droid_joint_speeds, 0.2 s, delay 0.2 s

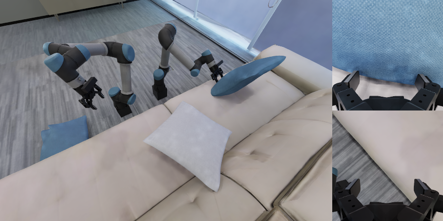R joints -230 -112 85 -64 -74 -99, 347 -344 647, 22 18 -96, 75 -66 5, 85. L joints -142 -82 116 -174 -108 14, 462 677 442, 77 19 -61, 25 -97 1, 85. Camera 932 -208 1243, -46 27 -85, 51 86 0

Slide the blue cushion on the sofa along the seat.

[-0.37, 0.40, -0.14, -0.16, -0.15, -0.78, 0.01, -0.05, 0.23, -0.31, 0.07, 0.03, -0.03, 0.00]
